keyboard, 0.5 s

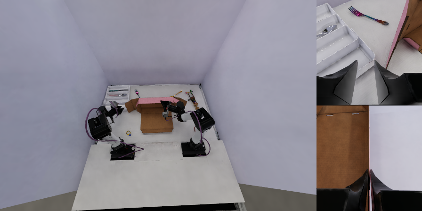R 34 773 535, -94 2 35, 1 -100 8, 3. L -352 859 529, 50 21 84, 85 6 -52, 31. Camera 957, 1 84 54, 100 -1 0

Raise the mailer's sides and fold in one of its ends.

R> x3 L> w13 k1 e2
